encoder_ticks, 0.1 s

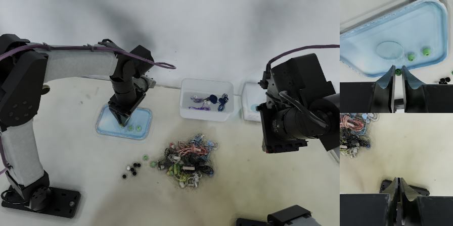R joints 27 57 65 -74 5 11, 162 -235 201, 39 11 -91, 26 -97 0, 4. L joints -31 110 74 -53 0 -7, 265 147 32, 1 -1 -100, -41 -91 1, 11. Camera -107 -58 715, 53 8 -85, 16 -99 0
2358,2698,2784,1209,2103,2173,4,1698,3299,2886,1445,2050,1973,11

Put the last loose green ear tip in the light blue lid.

2358,2698,2784,1209,2103,2173,0,1706,3323,2872,1470,2050,1963,23
